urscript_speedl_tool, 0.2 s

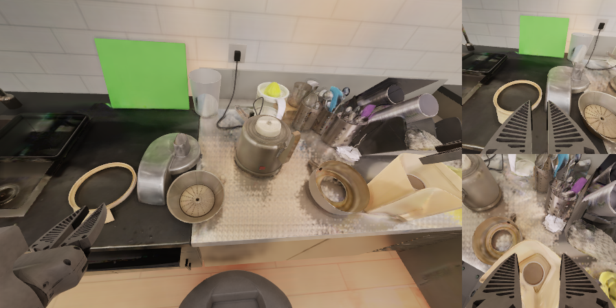R 597 321 305, -18 91 38, 87 -3 49, 82. L -281 395 145, -15 52 84, 98 -4 19, 29. Camera 563, 6 76 64, 100 -7 0

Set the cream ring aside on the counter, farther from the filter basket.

speedl(in_tool([-0.020, -0.014, -0.025, 0.03, 0.22, 0.02]), a=5) # right
rq_move(76) # right
speedl(in_tool([0.001, -0.068, 0.064, 0.07, -0.09, -0.06]), a=5) # left
rq_move(192) # left
